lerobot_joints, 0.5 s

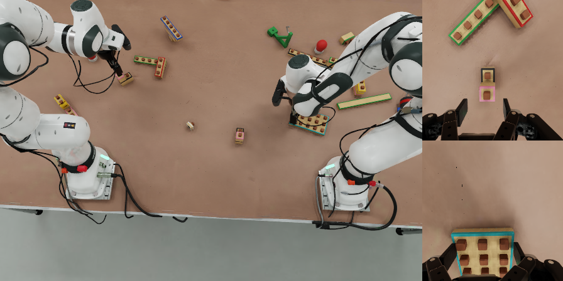R joints 24 5 12 -160 -19 150 -17, 257 -357 20, -9 -25 -96, 95 -32 0, 89. L joints 1 -6 -12 -154 0 149 42, 403 457 108, 0 1 -100, -78 -62 0, 60. Camera -307 -3 1138, 36 2 -93, 5 -100 -1
{"right_j1.pos": 23.6, "right_j2.pos": 5.0, "right_j3.pos": 12.1, "right_j4.pos": -159.9, "right_j5.pos": -19.3, "right_j6.pos": 150.3, "right_j7.pos": -17.0, "right_grip.pos": 100, "left_j1.pos": 1.0, "left_j2.pos": -5.6, "left_j3.pos": -11.9, "left_j4.pos": -154.1, "left_j5.pos": -0.3, "left_j6.pos": 148.8, "left_j7.pos": 41.7, "left_grip.pos": 67}

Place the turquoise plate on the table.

{"right_j1.pos": 23.3, "right_j2.pos": 4.4, "right_j3.pos": 12.8, "right_j4.pos": -160.5, "right_j5.pos": -19.4, "right_j6.pos": 150.4, "right_j7.pos": -16.8, "right_grip.pos": 42, "left_j1.pos": 1.0, "left_j2.pos": -5.7, "left_j3.pos": -11.9, "left_j4.pos": -154.2, "left_j5.pos": -0.3, "left_j6.pos": 148.8, "left_j7.pos": 41.7, "left_grip.pos": 66}
